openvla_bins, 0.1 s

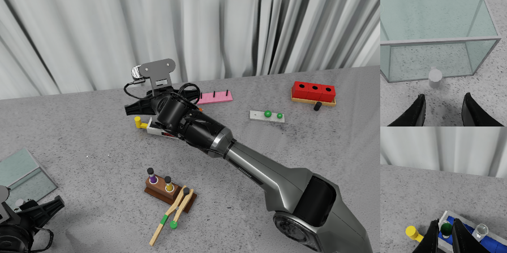R -82 -77 686, -27 -28 92, 94 -26 20, 10. L -345 174 560, -43 -14 89, 80 -52 31, 33. Camera 657, 0 -60 -80

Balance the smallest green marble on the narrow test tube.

128 129 130 128 128 128 12 128 128 128 128 128 129 87
